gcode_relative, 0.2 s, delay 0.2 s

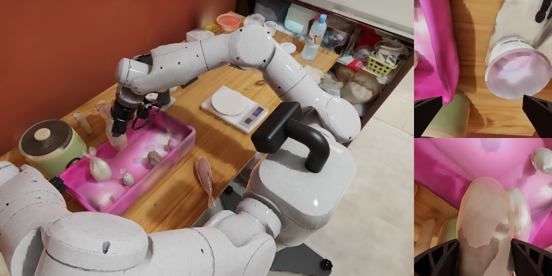R 555 138 203, 32 39 -86, -77 64 1, 39. L 480 427 206, 42 4 -91, -9 100 0, 89. Camera -28 321 868, 39 -45 -81, -76 -65 0

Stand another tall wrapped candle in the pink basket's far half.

T1 G91 G1 X0.0 Y-0.7 Z-11.4 A-0.2 B0.0 C0.1 S28.3
T2 G91 G1 X0.0 Y0.0 Z0.0 A0.0 B0.0 C0.0 S89.4
